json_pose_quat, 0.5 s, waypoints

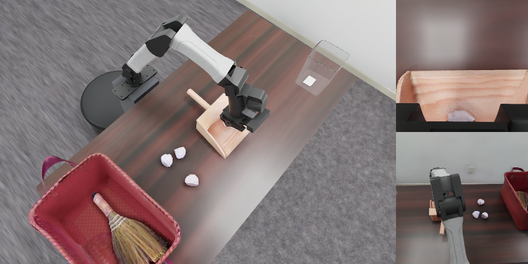R 422 104 34, 22 0 -98, -2 -100 0, 31. Camera 676 -361 959, -30 34 -89, 74 67 1
{"arm": {"position": [0.422, 0.104, 0.034], "rotation": [0.000, -0.994, 0.008, -0.109], "gripper": 0.031}}

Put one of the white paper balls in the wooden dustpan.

{"arm": {"position": [0.421, 0.112, 0.028], "rotation": [-0.003, -0.994, 0.007, -0.105], "gripper": 0.027}}
